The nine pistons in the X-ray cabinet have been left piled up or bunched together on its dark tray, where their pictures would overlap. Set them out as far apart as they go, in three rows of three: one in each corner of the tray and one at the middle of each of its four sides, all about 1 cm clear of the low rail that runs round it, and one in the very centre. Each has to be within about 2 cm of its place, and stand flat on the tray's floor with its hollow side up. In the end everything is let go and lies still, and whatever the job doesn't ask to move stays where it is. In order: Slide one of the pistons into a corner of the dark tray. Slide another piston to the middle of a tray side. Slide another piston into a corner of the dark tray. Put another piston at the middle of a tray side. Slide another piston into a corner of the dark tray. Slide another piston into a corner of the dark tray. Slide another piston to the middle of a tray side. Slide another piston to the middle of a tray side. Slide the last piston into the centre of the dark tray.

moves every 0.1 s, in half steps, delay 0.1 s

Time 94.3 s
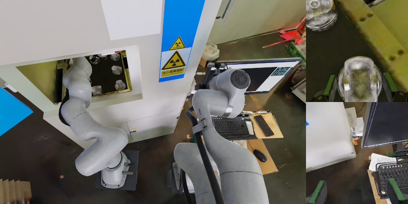C561 R577686377501588547600500498086e557640229 L381754495439578515528504596070e406687367

L501480504
L501458504
L486448478500488500500
L470440451500478500500
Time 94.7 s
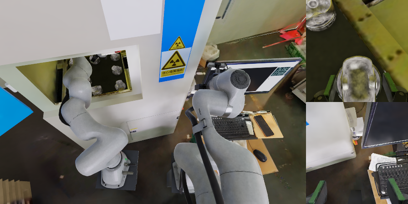C561 R577686377501588547600500498086e557640229 L381753495440578516529502596070e406687367

L445450398497458501508
L430462355496444501508
L422474324496434499507
L419480310496430499500
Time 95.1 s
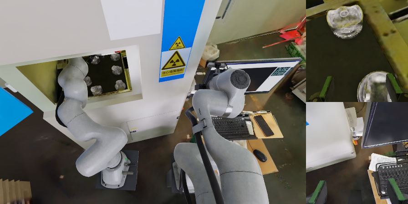C561 R577686377501588547600500498086e557640229 L373748484436577504508502600078e401683363

L420480306496430499500
L424480306496430501500e431446425
L435480322496436501500e444452431
L445482338495442502500
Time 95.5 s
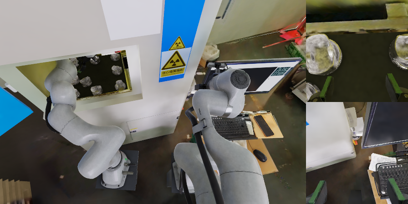C561 R577686377501588547600500498086e557640229 L357747455441578479468502595077e390678353

L469490383495460502500
L491500423495476502500
L509502457494488500500
L518500472494494500500
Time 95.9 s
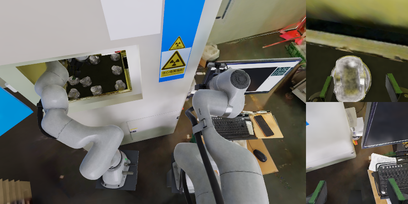C561 R577686377501588547600500498086e557640229 L350748443444578470454501589077e385676347

L518494479494496500500
L514492479494496500500
L509490480492496499500
L507490479492496499500
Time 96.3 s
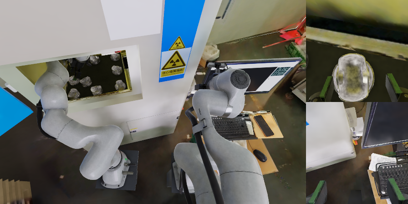C561 R577686377501588547600500498086e557640229 L352749443444577470453500588077e384676347

L507490479492496499500
L507490486494498500500
L505488491
L501490496
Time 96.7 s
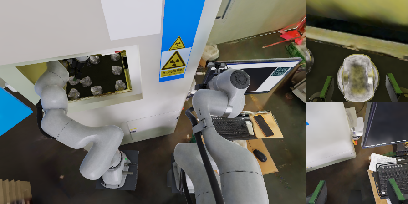C561 R577686377501588547600500498086e557640229 L352749441445577468452503587077e384675347

L501492498
hold
hold
hold
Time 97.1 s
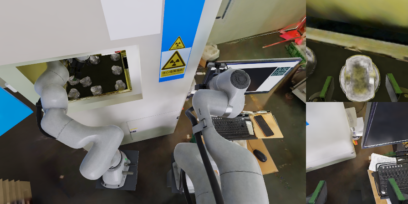C561 R577686377501588547600500498086e557640229 L353747440445576467452503587077e385674347

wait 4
L497508501
L496514499
L494522498
L492528497
L494532500
L493532502
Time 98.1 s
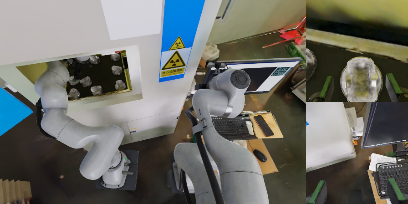C561 R577686377501588547600500498086e557640229 L352749439444575465451504587077e385674347

L496530505
L497526508506502496500
L499522510506502496500
L499518510508502496500
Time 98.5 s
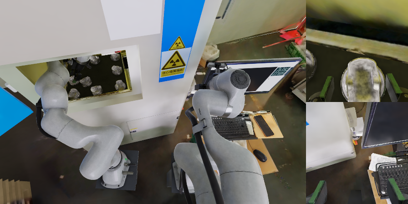C561 R577686377501588547600500498086e557640229 L351751438444575464451505587077e385675347

L499516510507502498500
L499514510507500498500
L499514510505500498460
L497512509505500498460
L497510508505500498460
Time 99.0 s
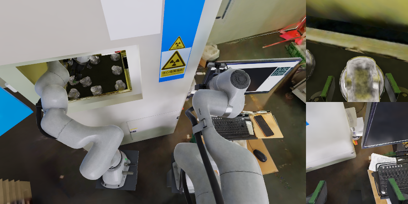C561 R577686377501588547600500498086e557640229 L352752439444576466452504588071e384675347

L498506506504500499460
L499502502502500501460
L501502503500500500460
L501502503500500500460
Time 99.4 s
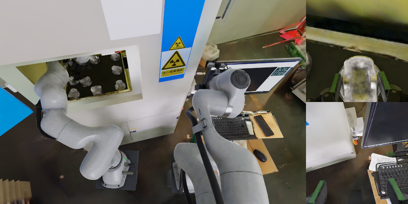C561 R577686377501588547600500498086e557640229 L351753439445576467452503588057e384676346

hold
hold
hold
hold
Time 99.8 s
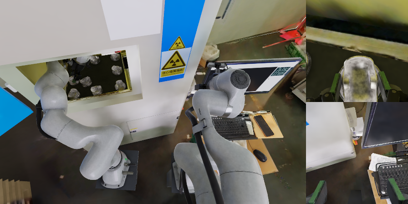C561 R577686377501588547600500498086e557640229 L351753439444576467452503588057e384676346

L502492501
L500482500
L498470512500504500490
L493460521500508500490
L487462531498514499490
L481468542497520501490
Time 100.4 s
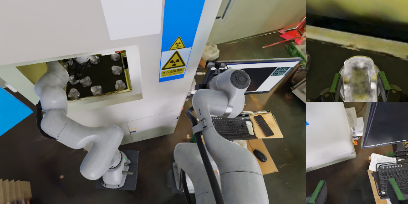C561 R577686377501588547600500498086e557640229 L352752441445577469453502588057e384676346

L482484534497516501490
L487496525496512501490
L490498516495508502490
L490496511495506502490
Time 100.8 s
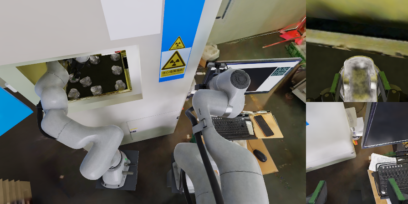C561 R577686377501588547600500498086e557640229 L351752444444578472458502591057e384677347

L490488509494506504490
L488484509497504503490
L488484509497504503490
L488484509497504503490
L488484509497504503490
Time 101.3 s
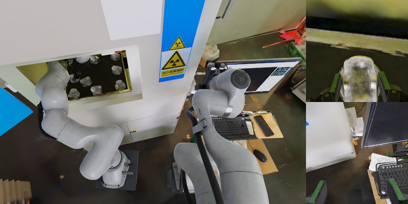C561 R577686377501588547600500498086e557640229 L350753445444578473459502591056e384678347

L491484507497504503490
L492484504497504503490
L495484502
L496484499
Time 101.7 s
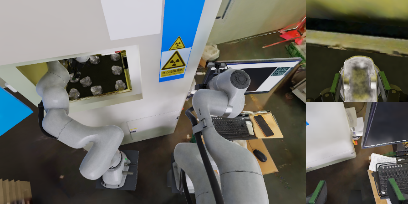C561 R577686377501588547600500498086e557640229 L350753446444578473460503592056e385678348

L496486499
L499492497
L501498496
L504502495
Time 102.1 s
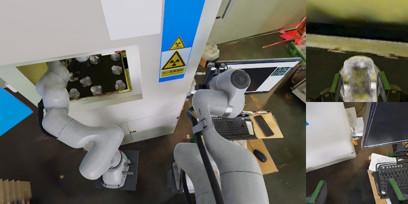C561 R577686377501588547600500498086e557640229 L349750446442577473461503592056e385677348

L504506495
L506506496
L506504496
L505504498
L505502498
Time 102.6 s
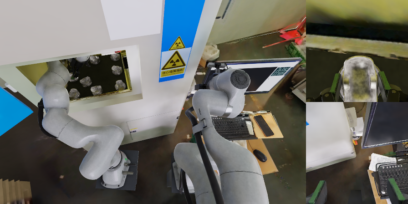C561 R577686377501588547600500498086e557640229 L349751446442577472461503592056e385676348

hold
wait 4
L499504497
L499510497
L501512498
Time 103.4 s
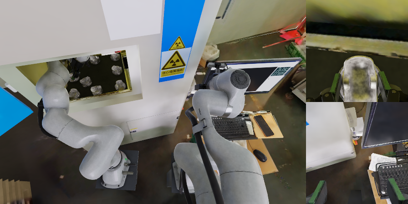C561 R577686377501588547600500498086e557640229 L349751446442577472461504592056e385676348

L500516500
L502514501500498500514
L502512501502498501513
L501510503502498501513
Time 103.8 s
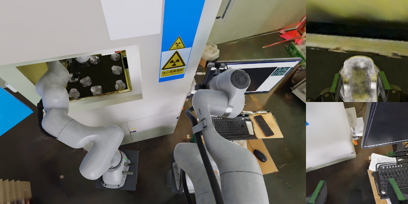C561 R577686377501588547600500498086e557640229 L349752445442577472461504592059e385676348

L501510503502498501507
L501510503
L501510503
L501510503
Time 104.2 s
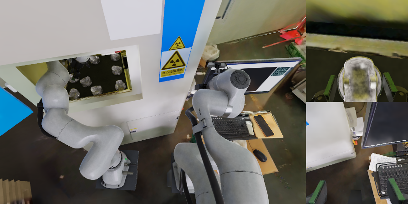C561 R577686377501588547600500498086e557640229 L349752445442577472461504592070e385676348

L501510503
L501508503
L501508503
L501506503
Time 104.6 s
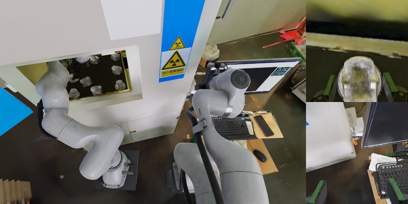C561 R577686377501588547600500498086e557640229 L349752445442577473460503592069e385677348

L501486503
L501464503
L525452496
L545442486
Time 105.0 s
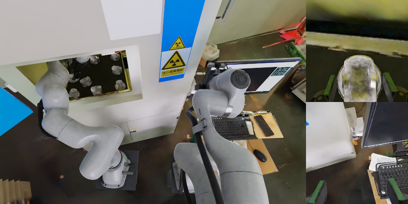C561 R577686377501588547600500498086e557640229 L350752446443577474461502592069e385676348

L592448462497498501511
L631458442495496502511
L640472435495496502509
L630480431494498504500
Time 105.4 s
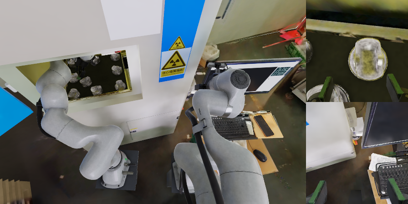C561 R577686377501588547600500498086e557640229 L366747444444578473460502591080e385673347

L583492445
L541500455
L510500465
L498498470
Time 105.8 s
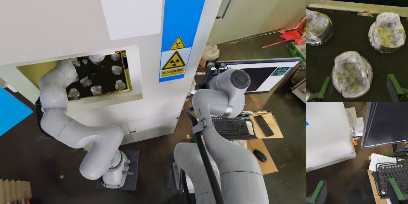C561 R577686377501588547600500498086e557640229 L377748440442577474460502592080e386671347

L494494475
L497494478
L500492481
L502492484
